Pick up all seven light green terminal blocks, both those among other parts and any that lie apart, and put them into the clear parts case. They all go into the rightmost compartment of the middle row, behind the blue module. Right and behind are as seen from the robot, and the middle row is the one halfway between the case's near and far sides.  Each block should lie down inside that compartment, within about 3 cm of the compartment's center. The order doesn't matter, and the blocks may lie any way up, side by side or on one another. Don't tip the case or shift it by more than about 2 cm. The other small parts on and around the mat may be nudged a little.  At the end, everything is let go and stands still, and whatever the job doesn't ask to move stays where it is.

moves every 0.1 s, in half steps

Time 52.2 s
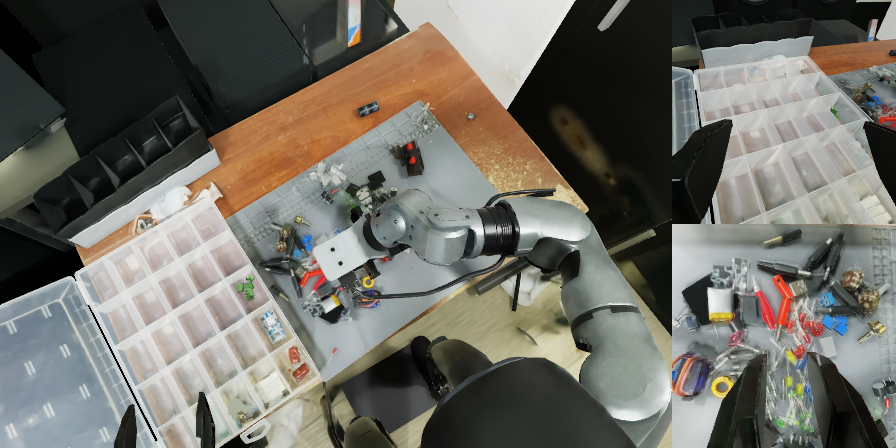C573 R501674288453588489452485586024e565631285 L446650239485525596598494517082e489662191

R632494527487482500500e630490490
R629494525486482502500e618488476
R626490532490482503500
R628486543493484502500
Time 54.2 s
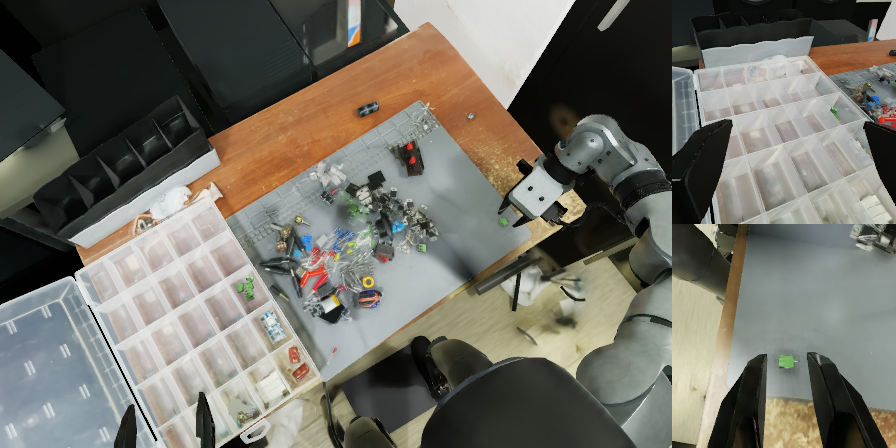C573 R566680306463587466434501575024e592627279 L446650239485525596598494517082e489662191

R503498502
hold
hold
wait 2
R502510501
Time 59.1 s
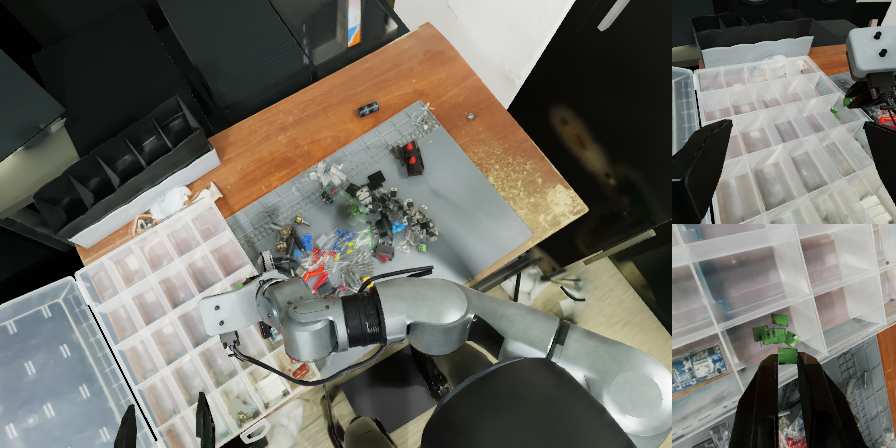C573 R465676277456586525478463590010e525627261 L446650239485525596598494517082e489662191

R480530513
R483520510504498505491
R486508505504498505514
R487498500504496505508
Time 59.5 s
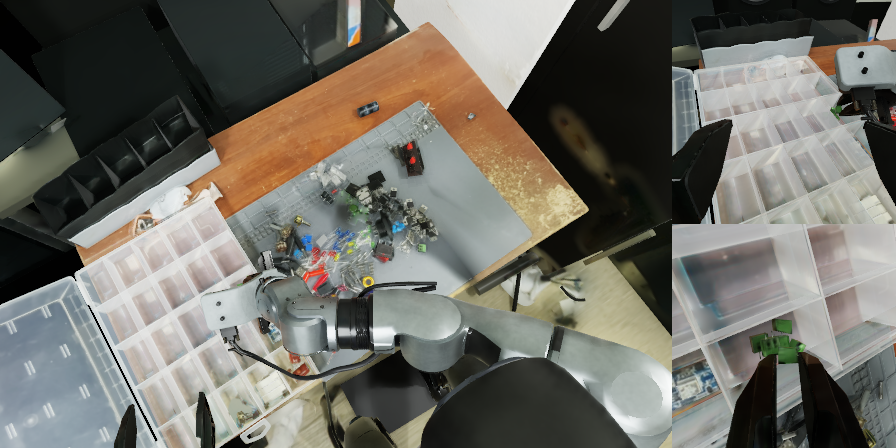C573 R463681279456586525479463591015e523627257 L446650239485525596598494517082e489662191

R490490500505496504506
R491492498505496504500
R491492498506496502500
R493492500504496501500
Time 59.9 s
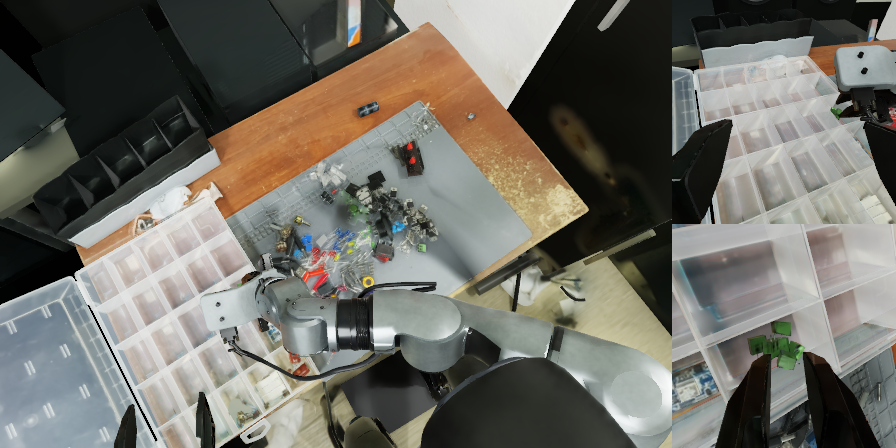C573 R463681278455586526479462590019e523627257 L446650239485525596598494517082e489662191

R494492501
R496494499
R497496500
R497496500
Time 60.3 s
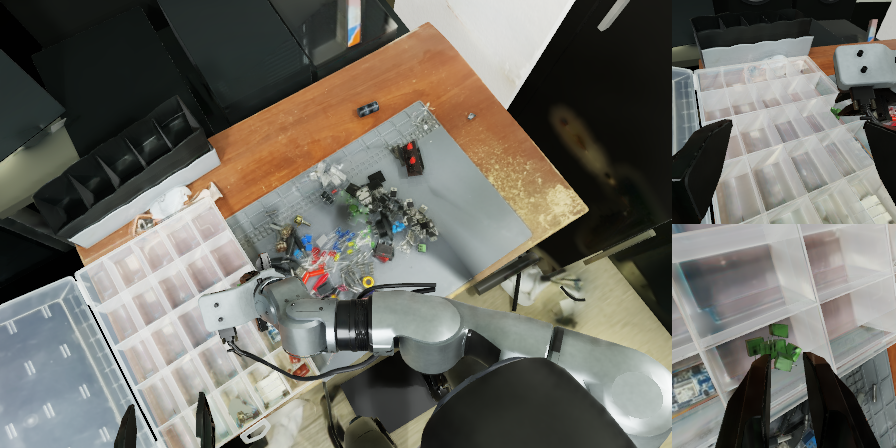C573 R463680279455585526478461589019e523627257 L446650239485525596598494517082e489662191

hold
hold
hold
hold
R502486497
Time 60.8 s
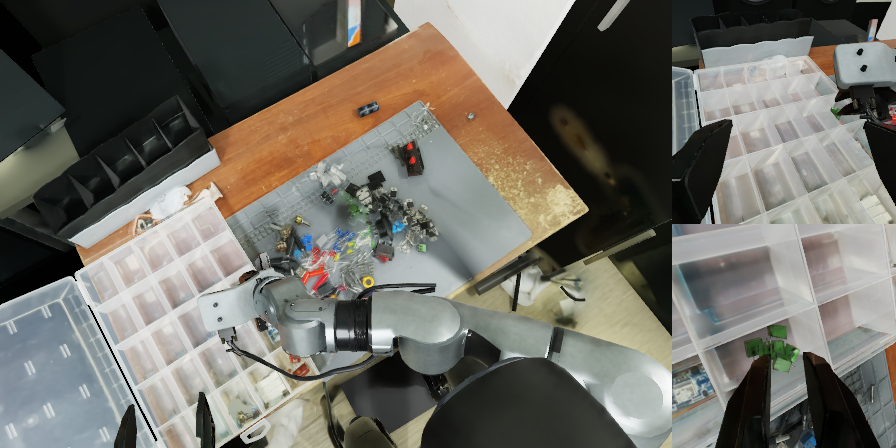C573 R462680279455585526478461589019e523626258 L446650239485525596598494517082e489662191

R506472495
R519456492499500502506
R534452488497500500506
R569468502492506501500
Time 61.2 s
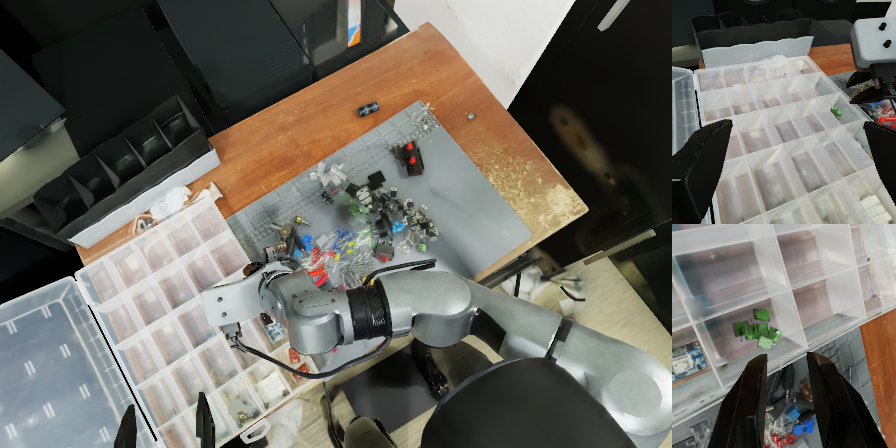C573 R467673280454585528479460589024e528628265 L446650239485525596598494517082e489662191

R591486506486508502500
R621500519476514505500
R629498515471512508500
R644500521466516509500
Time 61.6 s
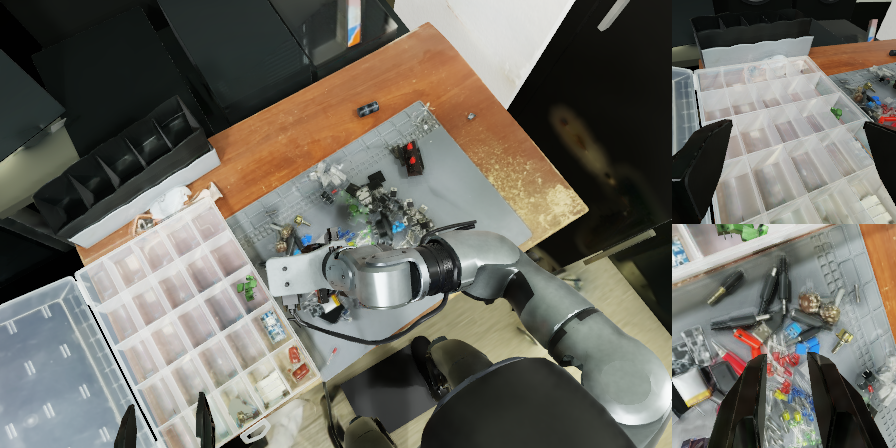C573 R486674286456586525488467594024e542634278 L446650239485525596598494517082e489662191

R638500506460514513500
R631498506462514514500
R624494518468516516500
R606492519474514515500
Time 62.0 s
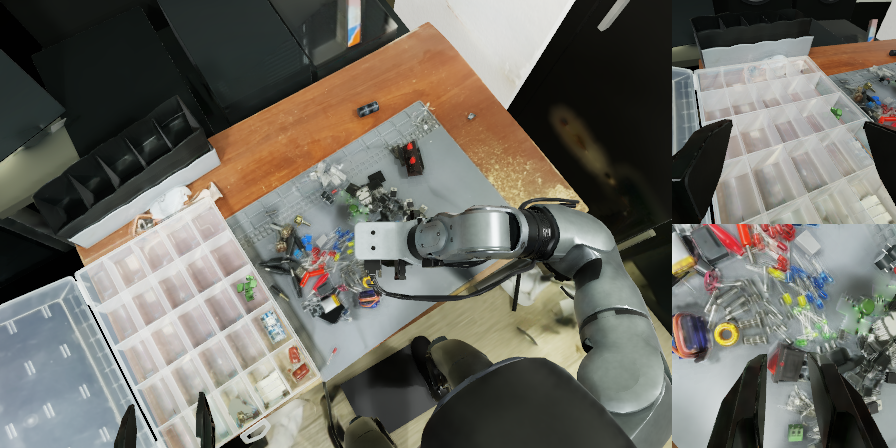C573 R517677292457589512503489599024e573635284 L446650239485525596598494517082e489662191

R588496513476510515500e622454481
R568502513483508512500e592458477
R552508507486504512500
R532512501490502510500
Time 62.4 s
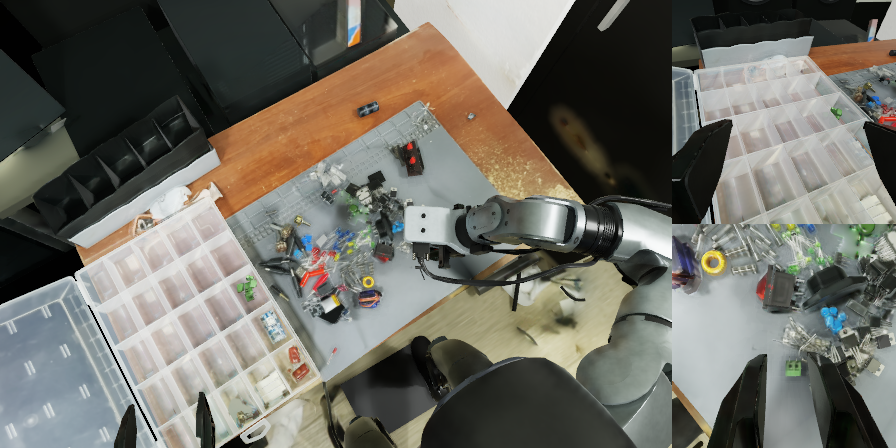C573 R530679294453588504508500600024e589629280 L446650239485525596598494517082e489662191

R524508511497502508500
R510502510501502506500
R507498510
R504496508
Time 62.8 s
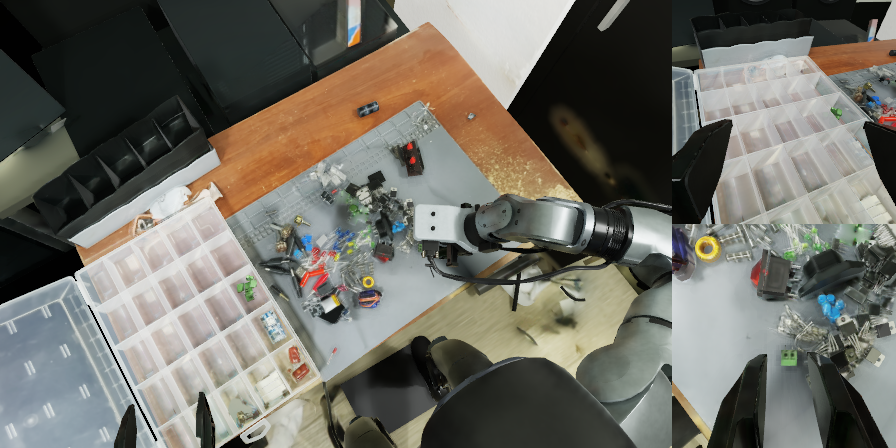C573 R532680295451587503508501600024e592628279 L446650239485525596598494517082e489662191

R505496506
R505496506
R505496506
R501496506
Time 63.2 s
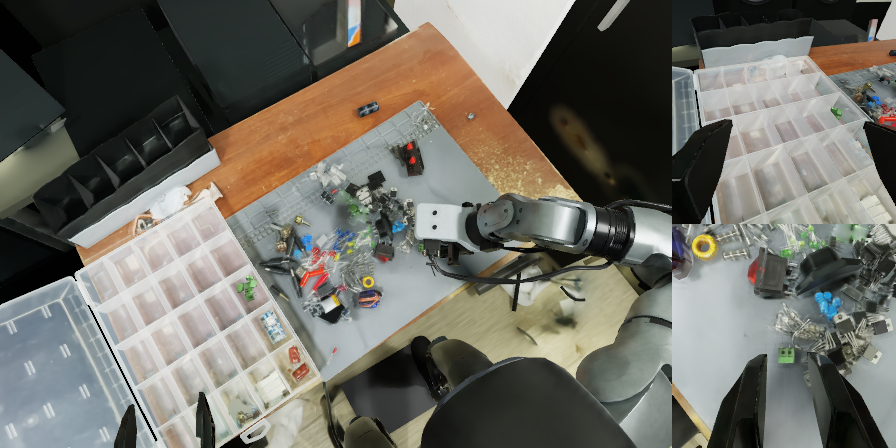C573 R532680295451587504509500600024e593627278 L446650239485525596598494517082e489662191

hold
hold
hold
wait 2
R501510498
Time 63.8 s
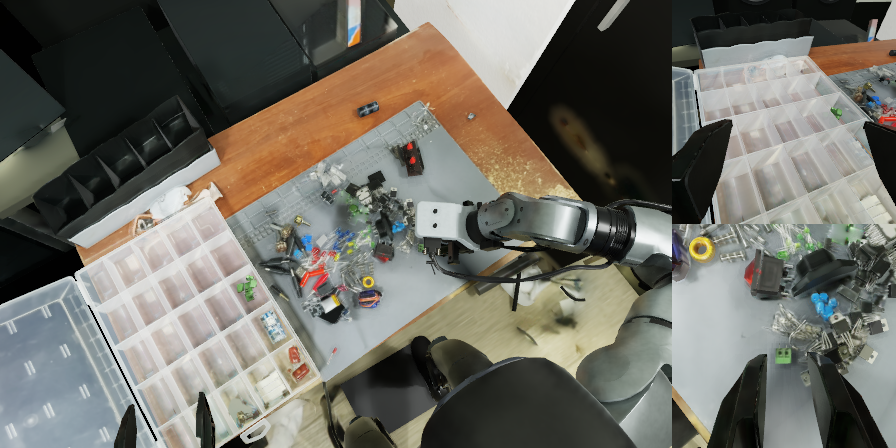C573 R533680296451587504509500600024e593628278 L446650239485525596598494517082e489662191

R500518497
R497526498
R498530499
R499528502
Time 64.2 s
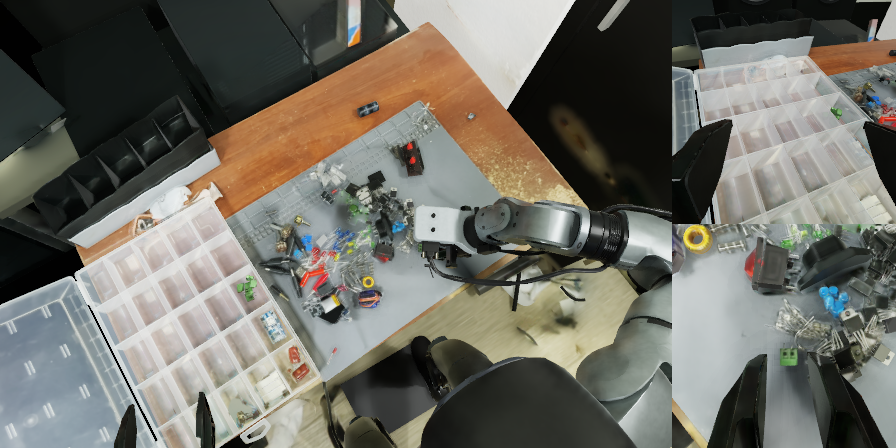C573 R533684295451587504510501600024e593630278 L446650239485525596598494517082e489662191

R499524502
R497518500
R498514499
R498506499
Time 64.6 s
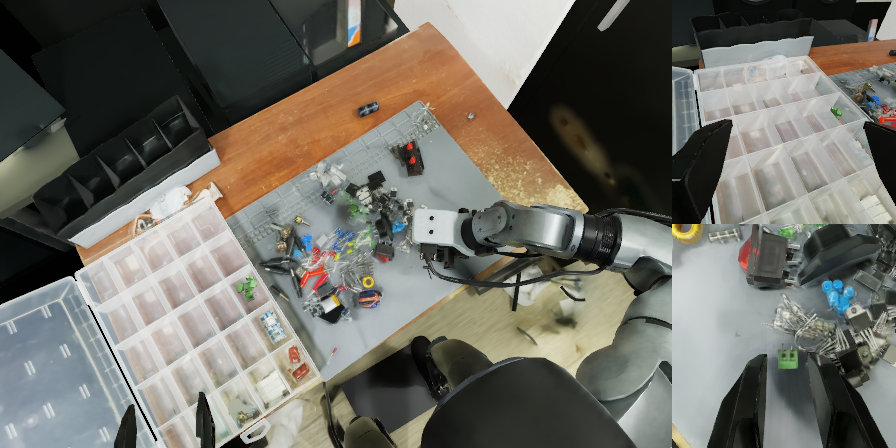C573 R533686295451587504510501600024e592631277 L446650239485525596598494517082e489662191

hold
R498502499500498500483
R498502499500498500483
R498502499500498500492
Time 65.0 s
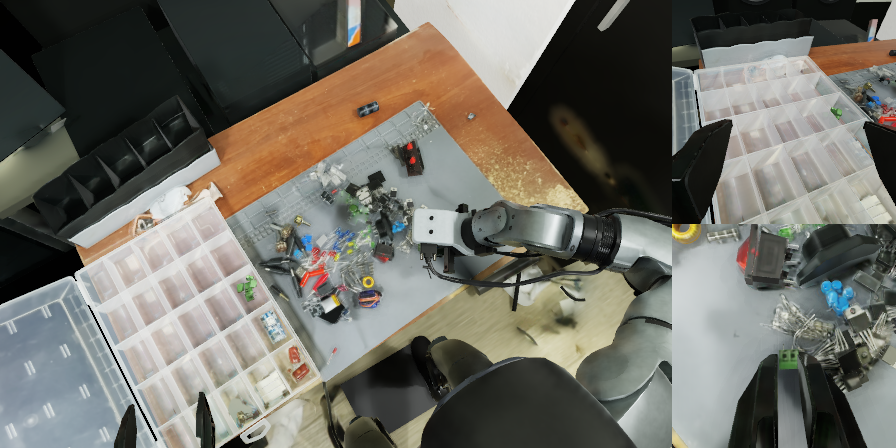C573 R532687295451587504510501600010e592631277 L446650239485525596598494517082e489662191

hold
hold
hold
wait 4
R501488498
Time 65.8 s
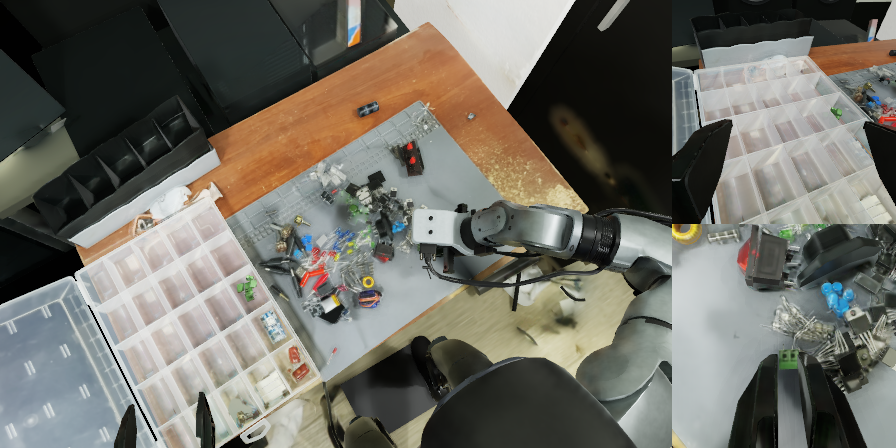C573 R532687295451587504509500600010e592631278 L446650239485525596598494517082e489662191

R501476498
R491452496503496500500
R474430495508492503500
R441436486512484501500
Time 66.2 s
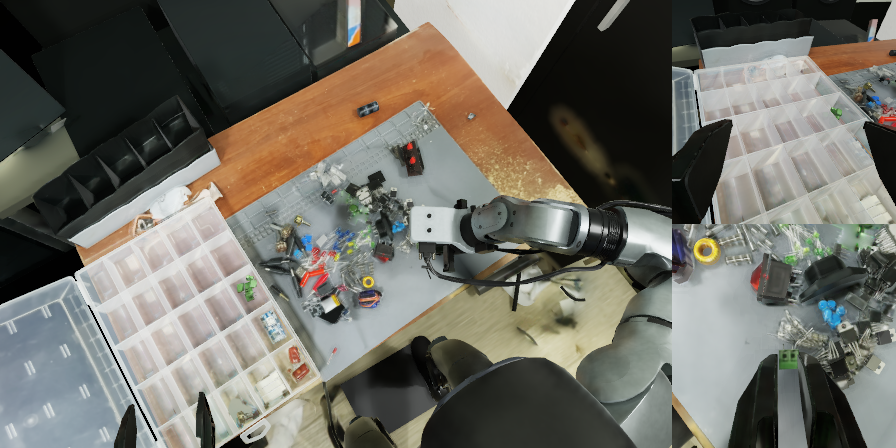C573 R529679295451587504505498600010e589629280 L446650239485525596598494517082e489662191

R418452476514478501500
R391474465518470499500
R384488465524466495500
R377496467529464494500
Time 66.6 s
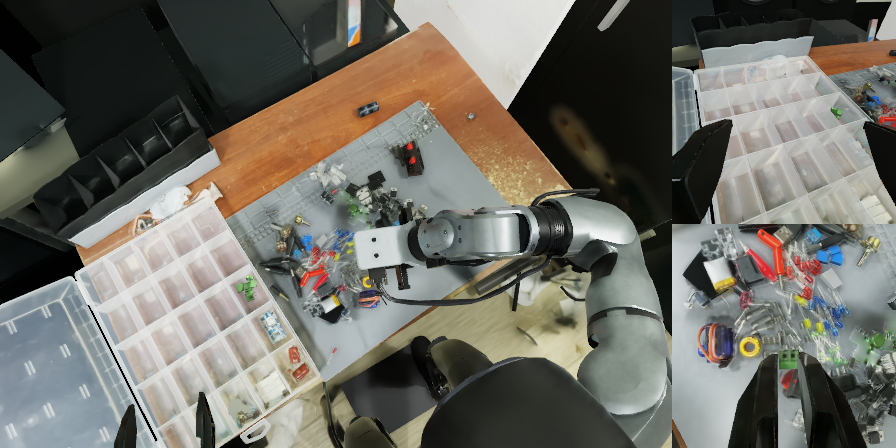C573 R511673288448586502487490599010e574631285 L446650239485525596598494517082e489662191

R377498477533464492500
R376496479534464495500
R377496480531466496500
R383494479526470499500
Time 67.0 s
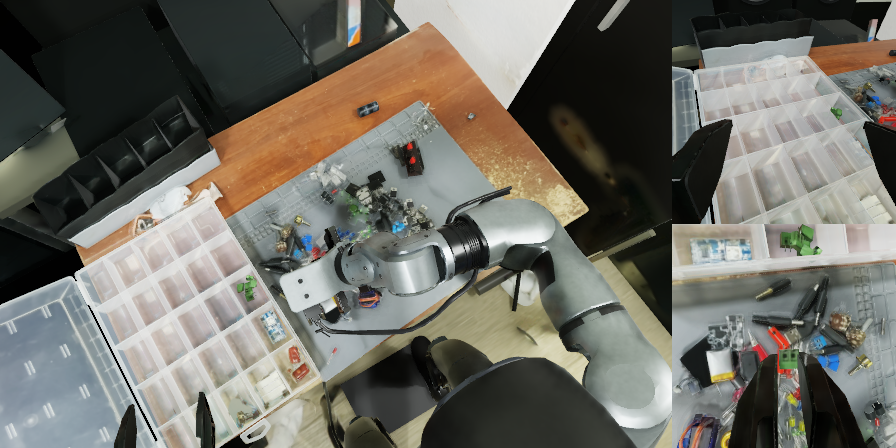C573 R485672280450586505460472587010e548626283 L446650239485525596598494517082e489662191

R391494488524476501500
R401494488519480502500
R407492490516482502500
R422504497510490503500
